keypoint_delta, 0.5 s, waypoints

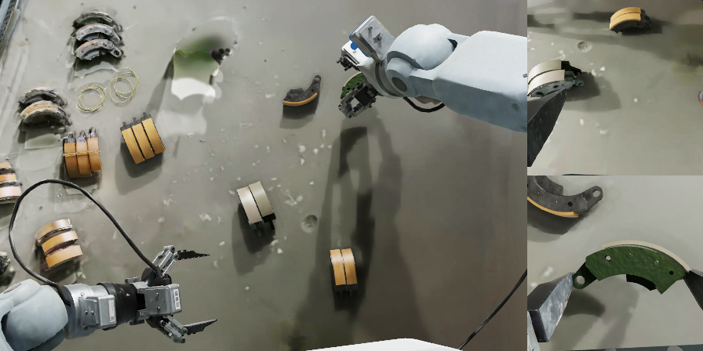R 169 1283 371, -16 98 13, 70 2 71, 89. L -81 1210 27, 80 58 16, 13 10 -99, 101. Camera 1331, 0 99 17, 100 0 0

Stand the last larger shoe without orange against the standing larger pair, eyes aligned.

R498494487585513475415489503 L500500500501500495500500504
